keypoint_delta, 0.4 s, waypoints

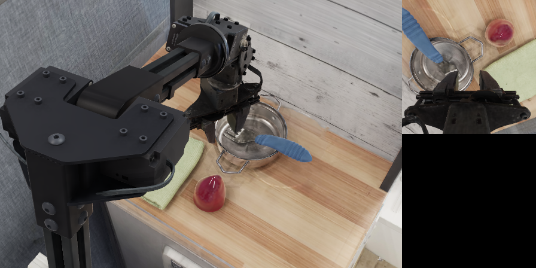R 26 557 397, 1 100 1, -90 1 -44, 29. Camera 612, 0 82 57, 100 0 0

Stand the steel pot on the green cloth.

R494532497497501498505501502
